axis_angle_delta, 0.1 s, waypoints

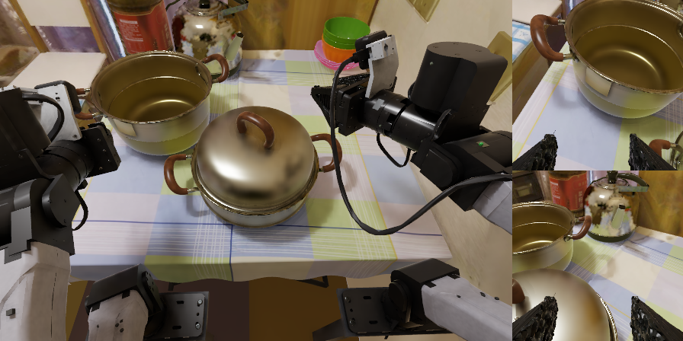R 305 -95 274, 81 53 -24, 54 -84 -4, 49. L 233 300 234, 85 20 -48, 26 -96 6, 49. Camera -71 39 558, 59 -2 -81, -2 -100 1

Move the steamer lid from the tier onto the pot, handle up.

right position: -4.1 5.5 -0.3; rotation: -0.08 -0.14 0.99 11.4; gripper: 5.0
left position: -1.0 -0.4 1.5; rotation: 0.30 -0.09 -0.95 10.5; gripper: 5.0
